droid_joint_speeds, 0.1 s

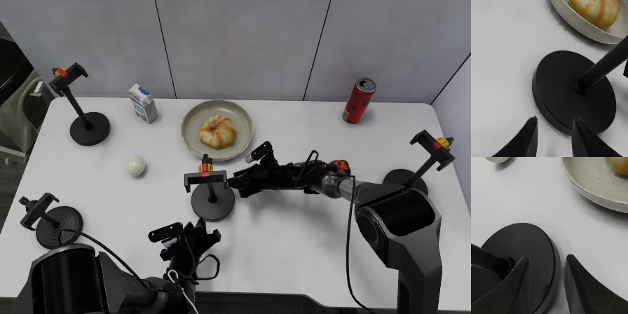R joints 23 126 -70 -87 -39 80, 390 17 54, 22 80 -56, 76 -50 -42, 22. L joints -67 107 -27 -73 -54 -13, 263 106 55, 83 -5 -55, 23 -88 42, 23. Camera -9 -4 846, 51 2 -86, 4 -100 -1

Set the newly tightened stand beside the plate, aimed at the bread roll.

[-0.05, -0.23, 0.22, 0.07, -0.19, -0.65, 0.66, 0.00, 0.00, 0.00, 0.00, 0.00, 0.00, 0.78]
